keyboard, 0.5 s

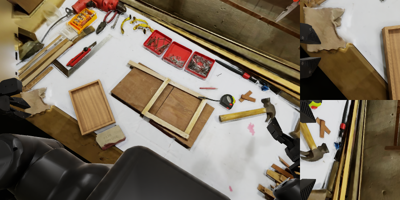R 512 636 105, 23 59 77, 96 0 -28, 108. L -517 695 156, 1 100 0, 29 0 -96, 28. Camera 771, 0 96 28, 100 0 0

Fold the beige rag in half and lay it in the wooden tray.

L> a1 f11 s1 j1
